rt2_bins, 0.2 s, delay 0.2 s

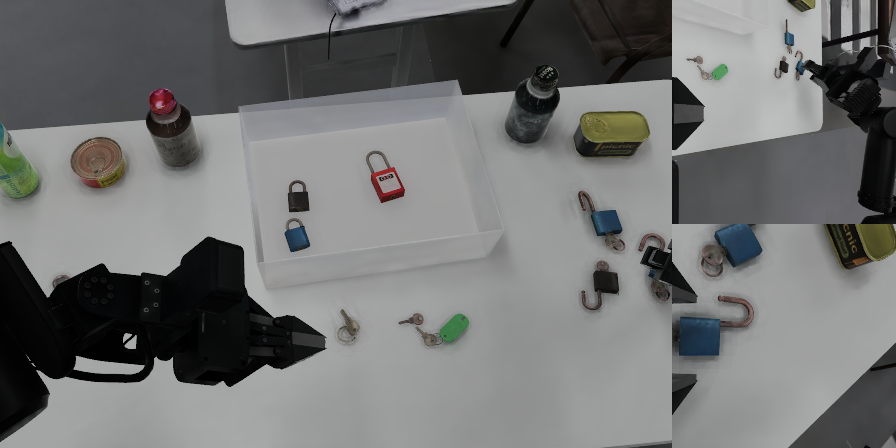R 472 -444 50, 42 -28 -87, -55 -83 0, 54. L 350 61 256, -2 -83 -56, -100 3 0, 0. Camera 142 55 870, 48 -5 -88, -11 -99 0

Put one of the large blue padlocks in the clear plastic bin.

0 130 127 122 128 128 125 126 128 128 128 128 128 128 255
